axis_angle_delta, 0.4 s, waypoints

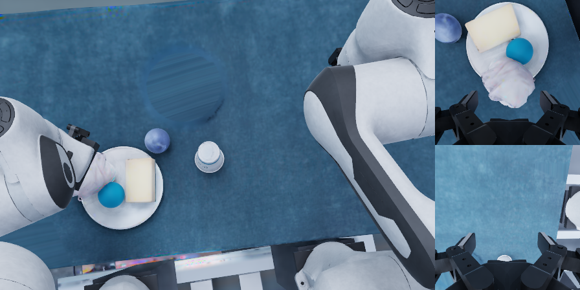R 323 -246 300, -4 -2 -100, -100 -1 4, 85. L 314 286 157, -3 -1 -100, -87 50 2, 85. Camera 125 10 994, 22 -3 -97, -15 -99 0

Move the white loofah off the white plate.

left position: 0.0 0.5 -1.6; rotation: 0.30 -0.91 0.29 1.7
